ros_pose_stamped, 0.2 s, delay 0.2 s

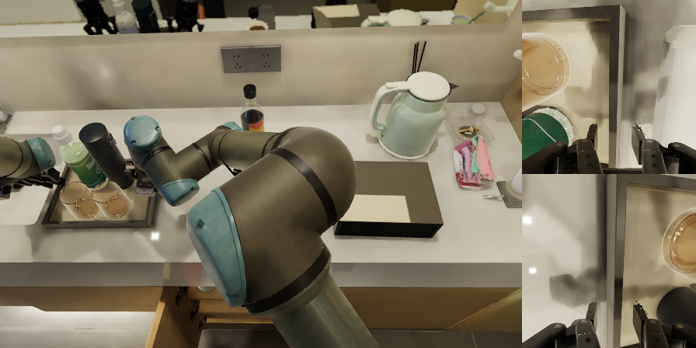R 553 357 36, 24 26 -93, -6 97 25, 40. L 541 639 41, 26 -25 -93, 0 97 -26, 39. Camera 2 2 864, 57 5 -82, 2 -100 -4
right_pose: {position: {x: 0.5531, y: 0.3571, z: 0.0358}, orientation: {x: -0.015, y: 0.983, z: 0.131, w: 0.126}}
right_gripper: {position: 0.0404}
left_pose: {position: {x: 0.5410, y: 0.6392, z: 0.0413}, orientation: {x: -0.017, y: 0.983, z: -0.129, w: 0.129}}
left_gripper: {position: 0.0394}

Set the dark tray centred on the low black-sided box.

right_pose: {position: {x: 0.5550, y: 0.3604, z: 0.0265}, orientation: {x: -0.015, y: 0.983, z: 0.131, w: 0.125}}
right_gripper: {position: 0.0290}
left_pose: {position: {x: 0.5448, y: 0.6344, z: 0.0281}, orientation: {x: -0.017, y: 0.983, z: -0.130, w: 0.129}}
left_gripper: {position: 0.0286}
